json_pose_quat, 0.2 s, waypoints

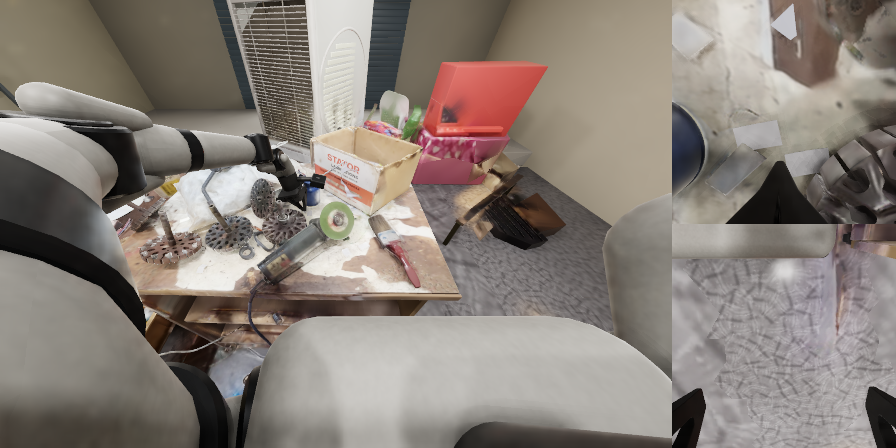R 121 -261 -209, -1 0 -100, 100 0 -1, 89. L 546 169 39, -5 -27 -96, -99 12 2, 0. Base. Camera 64 59 459, 70 0 -72, 0 -100 0
{"right": {"position": [0.121, -0.261, -0.209], "rotation": [0.005, -0.706, -0.709, 0.002], "gripper": 0.089}, "left": {"position": [0.546, 0.169, 0.039], "rotation": [0.108, 0.656, -0.742, 0.085], "gripper": 0.000}, "base": [0.000, 0.000, 0.000]}

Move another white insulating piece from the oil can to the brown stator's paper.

{"right": {"position": [0.121, -0.261, -0.210]}, "left": {"position": [0.547, 0.168, 0.036]}}
